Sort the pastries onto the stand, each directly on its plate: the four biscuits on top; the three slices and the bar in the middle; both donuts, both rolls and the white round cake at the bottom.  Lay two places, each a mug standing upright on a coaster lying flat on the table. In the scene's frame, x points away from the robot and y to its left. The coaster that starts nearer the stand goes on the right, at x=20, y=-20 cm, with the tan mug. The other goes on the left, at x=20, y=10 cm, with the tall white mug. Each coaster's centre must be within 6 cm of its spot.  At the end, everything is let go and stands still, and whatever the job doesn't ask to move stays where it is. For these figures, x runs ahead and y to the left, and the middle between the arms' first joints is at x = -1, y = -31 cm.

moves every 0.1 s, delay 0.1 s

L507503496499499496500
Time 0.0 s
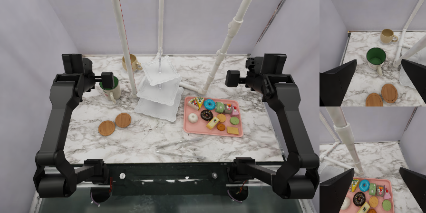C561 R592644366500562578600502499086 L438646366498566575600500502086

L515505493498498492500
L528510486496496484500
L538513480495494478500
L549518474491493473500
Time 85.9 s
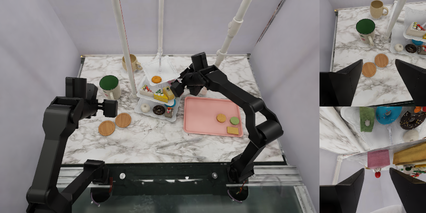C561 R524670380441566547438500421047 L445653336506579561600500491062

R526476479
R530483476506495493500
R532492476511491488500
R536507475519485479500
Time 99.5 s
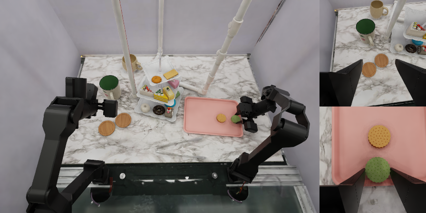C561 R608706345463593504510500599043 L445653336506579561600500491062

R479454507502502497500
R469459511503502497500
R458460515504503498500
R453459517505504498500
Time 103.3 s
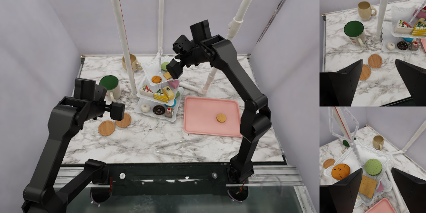C561 R520635378442568544560500580055 L460655335521578559595498469062

R537481485499508499500 L568511498502527499500
R550497487498515499509 L569512497501525498500
R558508487498520499509 L568511497501524498500
R565513487498523500510 L568510497501521498500
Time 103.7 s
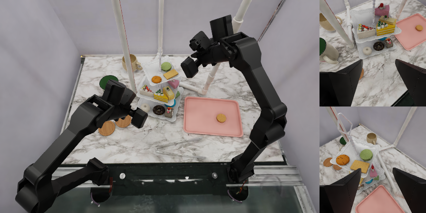C561 R539632372452570552574500568065 L487660334542576549578497438062

R566512485499524500505 L568510497501520498500
R567512485499525500510 L568511498501517497500
R567512485499526499506 L568511499502516497500
R567512485499527499509 L567514501502513497500
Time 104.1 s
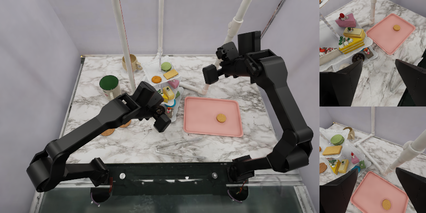C561 R566636366473571565592500538076 L514665333556574538560496420062

R565511485499527500505 L566515503502512497500
R555509487500523500507 L565519506502510496500
R546508489500520500500 L565519508503508496500
R531505493500514500505 L564521510504507495500
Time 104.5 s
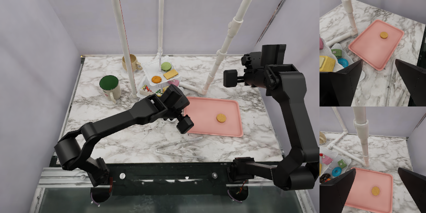C561 R589640361496572570600499506083 L540672335564570531548496412062

R522503495500510500500 L562522512504506495500
R509502498500504500500 L560525515504504495500
R503500499 L560527515504503495500
L558526516504503494500
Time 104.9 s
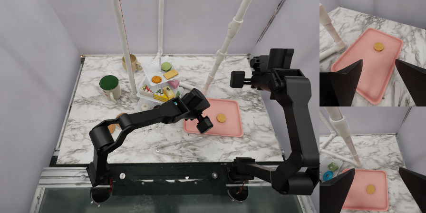C561 R595641360502572570600499497084 L565683341571563530541497409062

L556526516504503494500
L547522514503502496500
L540517511503501497500
L528511507502501497500
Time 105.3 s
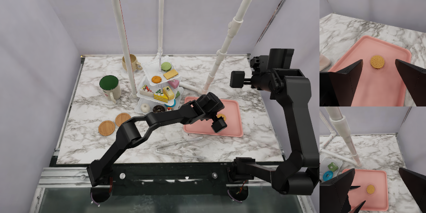C561 R595641360502572569600499497084 L584693346576557531538499408062

L518509505
L508504503
L503501500
hold
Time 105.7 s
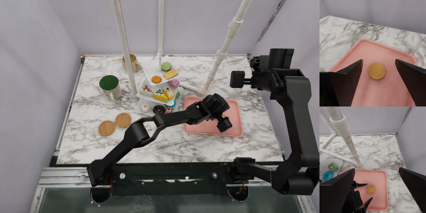C561 R594641360502572570600499497084 L589695347577556531538499407062

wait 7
L502509502
L506516504
L508526504
L509529503
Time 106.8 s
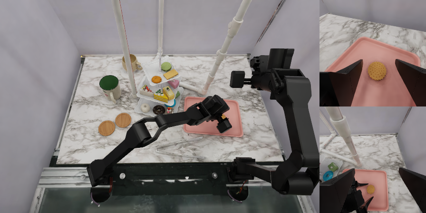C561 R594641360502572570600499497084 L591703348577556531538499407062

L506526502
L504523501
L501517501
L500511500
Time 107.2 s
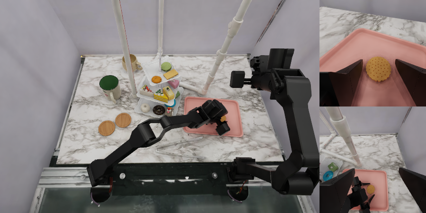C561 R594641360502572570600499497084 L592711349577556531538499407062

L500505500501500500495
L501501500501500499495
L500501500500500500492
L500500500500500500492
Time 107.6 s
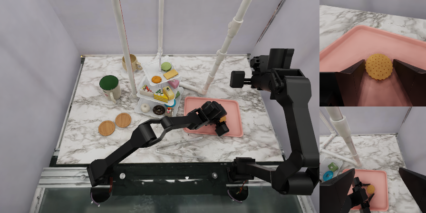C561 R594641360502572570600499497084 L592712349577556531538500407055

L500500500500500500495
L501499499500500500492
L500500500500500500495
L500500501500500500495
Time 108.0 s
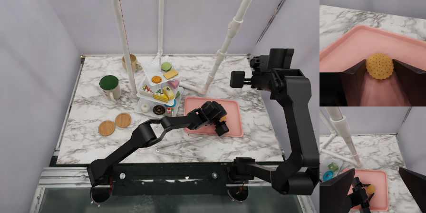C561 R594641360502572570600499497084 L592712348577556531538500407048

L500500500500500500492
L500500500500500500495
L500501500500500500495
L500501500500500500495
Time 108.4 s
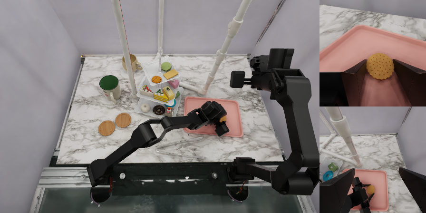C561 R594641360502572570600499497084 L592712349577556531538500407047

L500500500500500500506
L500490500
L499481499
L495465497499499499500
L491455494
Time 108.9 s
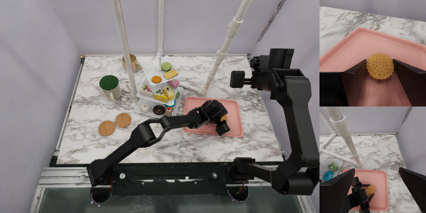C561 R594641360502572570600499497084 L591706348577556531538499407047

L479457486498496498500
L468464480496493497500
L457467477495491495500
L452467475495491495500
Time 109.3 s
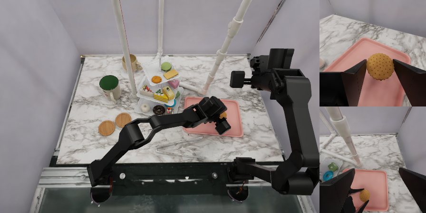C561 R594641360502572570600499497084 L580689341576554535545494411047

L448465481495490495500
L446464489496489496500
L446463500497488497500
L446462508497488499500
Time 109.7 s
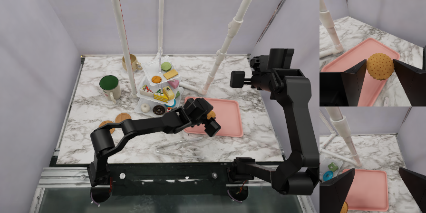C561 R594641360502572570600499497084 L557672337572552545559486421047

L446463513498488500500
L446462515498488500500
L446464516498487500500
L447463516499487500500
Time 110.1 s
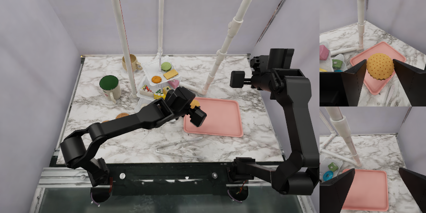C561 R594641360502572570600499497084 L536656344563554556572485433047

L447462517499486499500
L447461516499485499500
L446461516499485499500
L447462516499485500500
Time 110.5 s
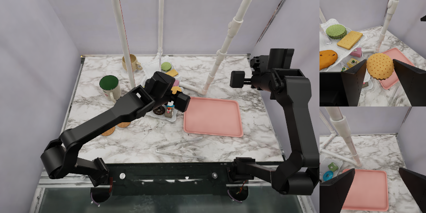C561 R594641360502572570600499497084 L518642350552554566583484447047

L450467521500485502500
L455472525500486505500
L464482531501489509500
L472490535501492512500
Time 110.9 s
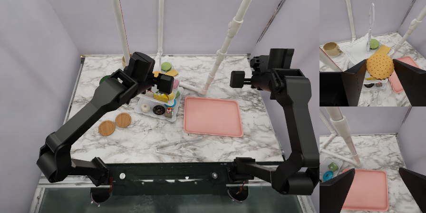C561 R594641360502572570600499497084 L500631360536556575593489464047

L484504532501495509500
L491513527501497506500
L499523521500499503500
L503526517
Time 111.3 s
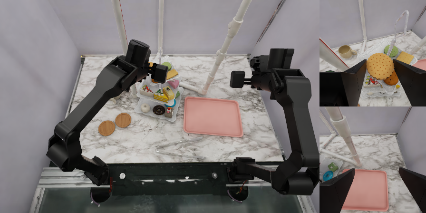C561 R594641360502572570600499497084 L495636372526559577595499468047

L505525513
L504519511
L502514508
L502511506
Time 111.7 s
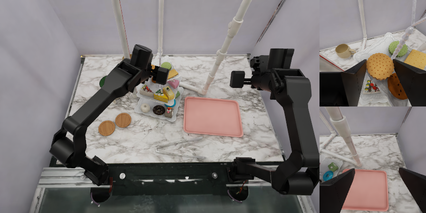C561 R594641360502572570600499497084 L496644376526559576595499468047

L501506503501500500514
L501502501501500500513
L500500500500500500508
hold
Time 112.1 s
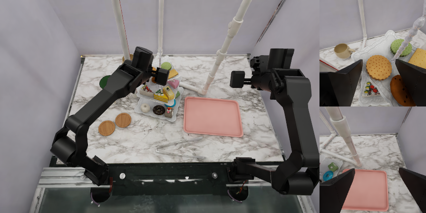C561 R594641360502572570600499497084 L497646377526559576595499468061

hold
hold
hold
L498492496
L497484491
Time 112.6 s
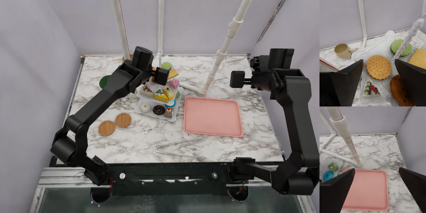C561 R594641360502572570600499497084 L497645377526559576595499468061

L495474485
L493468481
L490476481499501503500
L488488483497502505500
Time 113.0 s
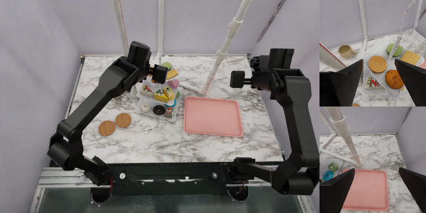C561 R594641360502572570600499497084 L494634370526559576595500468061

L485509484494504509500
L482523485493506511500
L476540484490507514507
L472549481487509516507
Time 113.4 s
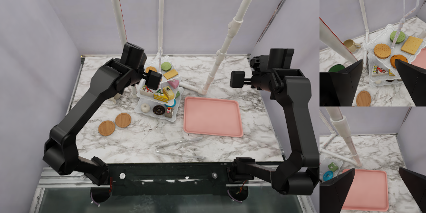C561 R594641360502572570600499497084 L486642364522570568591510460062

L469554479485509516509
L468555480484509515500
L468555480484509512508
L468554479484509510505
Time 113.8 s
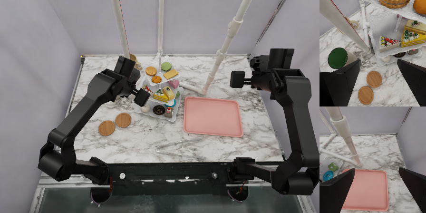C561 R594641360502572570600499497084 L473663355514586549583517446072

L469554479483508508508
L469554479483507508505
L471550480484506505507
L473546481485505503500
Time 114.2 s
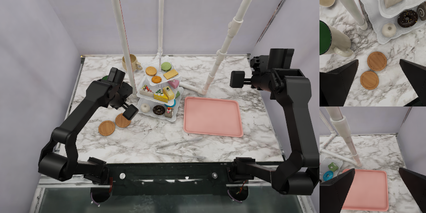C561 R594641360502572570600499497084 L460684346508596526575511435080

L478538485488503501505
L482531488490502500500
L489520492493501499500
L492514495495500499500
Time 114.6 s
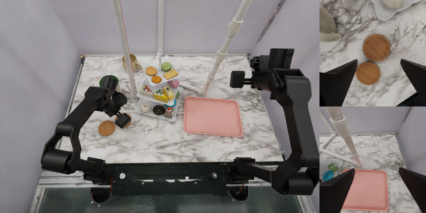C561 R594641360502572570600499497084 L452696341509599512573501432083

L497506498
L499502499
hold
hold
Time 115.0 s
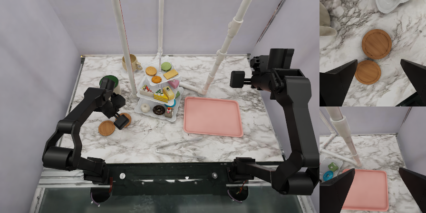C561 R594641360502572570600499497084 L452698340510599510573500432083

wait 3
L499508499
L498516498
L497525497
L496529497
L500526500
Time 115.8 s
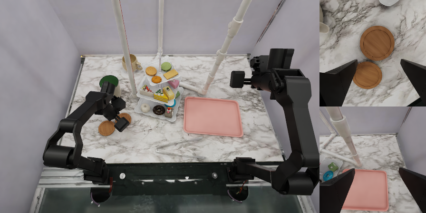C561 R594641360502572570600499497084 L451706339510599510573499432083

L504521504
L506514507
L505511506
L503507504
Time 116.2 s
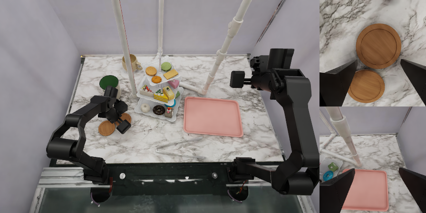C561 R594641360502572570600499497084 L452713341510599510573499431083

L502505502
L501502501500500500495
L500500501501500500495
L500500500501500500495
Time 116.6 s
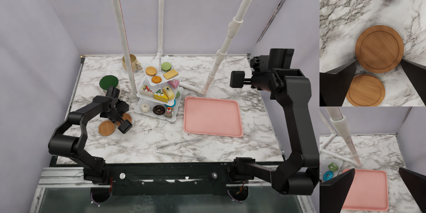C561 R594641360502572570600499497084 L453714342510599510573500431081

L500500500500500500490
L500500500500500500495
L500500500500500500490
L500500500500500500495
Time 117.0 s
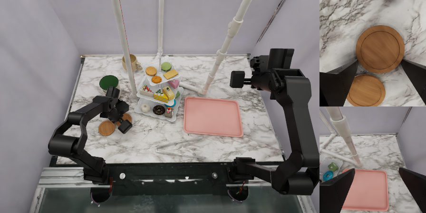C561 R594641360502572570600499497084 L453714342510599510573500431080

L500500500500500500495
L501491500500500500495
L501481499500500500505
L508476495500502500500
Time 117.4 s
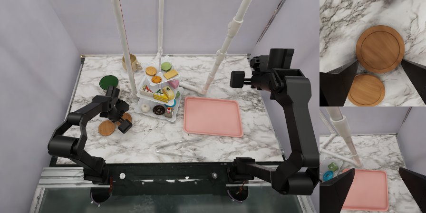C561 R594641360502572570600499497084 L453711342510599510572500431079

L515476491500504500500
L529484484500508500500
L538492477500512500500
L547498471500515500500
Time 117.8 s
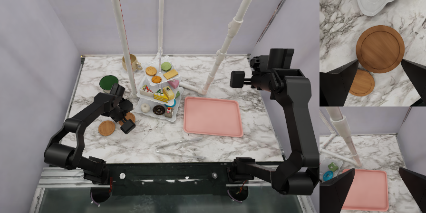C561 R594641360502572570600499497084 L464704336510599509564500424079

L549499470500516500500
L543503474500514499500
L534507480499511499500
L521516487499507500500
